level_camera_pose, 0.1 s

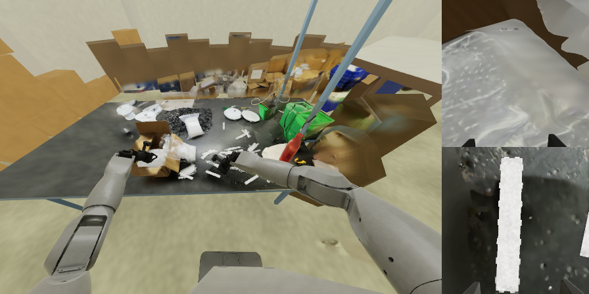R -25 788 471, -50 86 13, 37 7 93, 45. L -501 713 544, 24 76 60, 93 0 -38, 41. Base. Camera 863, -1 75 66, 100 2 0
R494697368450586513537507593045 L375678386524576560593500462041 B500500500

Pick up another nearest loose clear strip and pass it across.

R493704367450586513537508593046 L377675387524577560592500462042
